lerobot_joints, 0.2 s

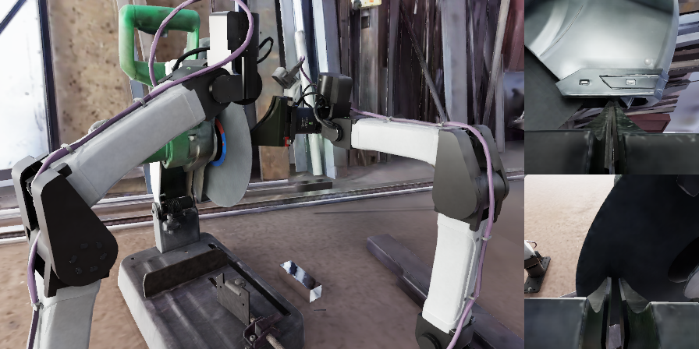R joints 16 93 88 11 -72 9, 346 -44 402, 4 100 4, 100 -4 -6, 7. L joints -57 106 130 -25 -57 -91, 369 -31 525, 100 0 -1, 1 1 100, 0. Camera -321 118 577, 90 -26 -35, -27 -96 1
{"right_j1.pos": 16.0, "right_j2.pos": 92.7, "right_j3.pos": 88.2, "right_j4.pos": 10.8, "right_j5.pos": -71.8, "right_j6.pos": 9.2, "right_grip.pos": 8, "left_j1.pos": -56.9, "left_j2.pos": 105.7, "left_j3.pos": 129.8, "left_j4.pos": -24.8, "left_j5.pos": -57.0, "left_j6.pos": -91.0, "left_grip.pos": 0}

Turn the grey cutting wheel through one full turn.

{"right_j1.pos": 17.1, "right_j2.pos": 90.0, "right_j3.pos": 75.0, "right_j4.pos": 24.9, "right_j5.pos": -73.3, "right_j6.pos": 10.3, "right_grip.pos": 7, "left_j1.pos": -56.9, "left_j2.pos": 105.7, "left_j3.pos": 129.7, "left_j4.pos": -24.7, "left_j5.pos": -57.0, "left_j6.pos": -91.0, "left_grip.pos": 0}
